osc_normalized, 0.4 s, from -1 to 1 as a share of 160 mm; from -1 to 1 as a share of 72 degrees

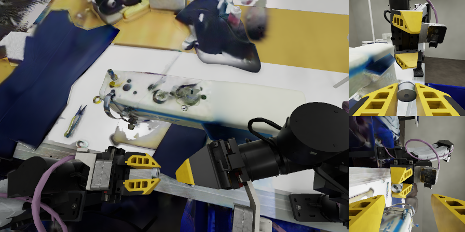R 71 -6 268, -20 95 -22, 0 22 97, 60. L 78 57 230, 2 -99 11, -100 -2 5, 20. Camera 56 4 563, 39 4 -92, 0 -100 -4

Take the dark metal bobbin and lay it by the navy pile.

[0.024, -0.166, 0.097, 0.031, -0.013, -0.021, -0.28, 0.131, 0.386, -0.256, 0.197, 0.133, 0.126, 0.71]
